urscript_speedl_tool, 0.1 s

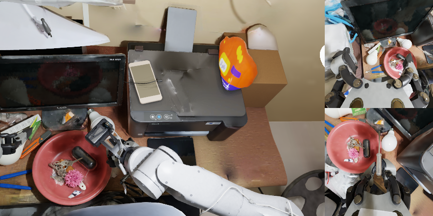R -4 862 302, -45 76 47, 63 -11 77, 13. L -263 732 297, 6 56 82, 100 1 -7, 121. Camera 1037, 15 88 45, 99 -16 0

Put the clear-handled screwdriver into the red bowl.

speedl(in_tool([-0.036, -0.047, 0.037, 0.10, -0.07, -0.06]), a=5) # right
rq_move(255) # right
speedl(in_tool([0.000, 0.000, 0.000, 0.00, 0.00, 0.00]), a=5) # left
rq_move(0) # left
